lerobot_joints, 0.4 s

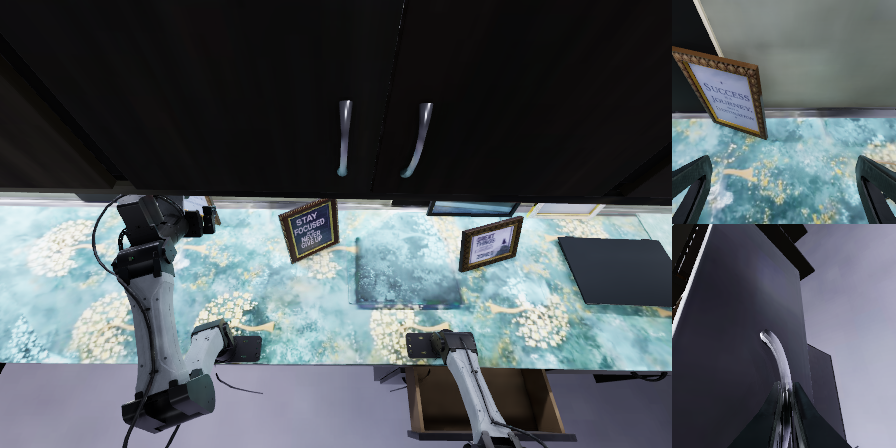R joints 176 150 76 -59 -51 -91, -262 -423 86, 37 -80 -47, -75 4 -66, 9. L joints 18 51 65 -47 15 11, 276 351 496, 84 -1 -54, -2 -100 -1, 98. Camera -158 13 1112, 53 -3 -85, -2 -100 2
{"right_j1.pos": 176.3, "right_j2.pos": 149.8, "right_j3.pos": 76.1, "right_j4.pos": -58.5, "right_j5.pos": -50.5, "right_j6.pos": -91.1, "right_grip.pos": 9, "left_j1.pos": 17.7, "left_j2.pos": 51.4, "left_j3.pos": 65.0, "left_j4.pos": -47.4, "left_j5.pos": 15.4, "left_j6.pos": 11.0, "left_grip.pos": 100}

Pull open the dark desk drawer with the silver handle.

{"right_j1.pos": 176.6, "right_j2.pos": 156.6, "right_j3.pos": 98.7, "right_j4.pos": -65.9, "right_j5.pos": -52.5, "right_j6.pos": -93.0, "right_grip.pos": 0, "left_j1.pos": 17.7, "left_j2.pos": 51.4, "left_j3.pos": 65.0, "left_j4.pos": -47.4, "left_j5.pos": 15.4, "left_j6.pos": 11.0, "left_grip.pos": 100}
